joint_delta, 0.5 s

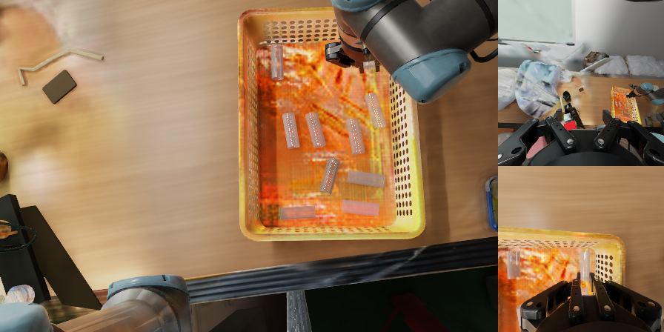R joints 117 -60 94 -120 -96 -146, 507 -11 49, -1 -12 -99, -12 -98 12, 22. L joints 0 -87 -27 -158 62 -90, 258 619 707, 47 -4 -88, 0 -100 4, 88. Camera 220 114 906, 17 12 -98, -14 -98 -15

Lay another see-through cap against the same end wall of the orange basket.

R499510510480499497478
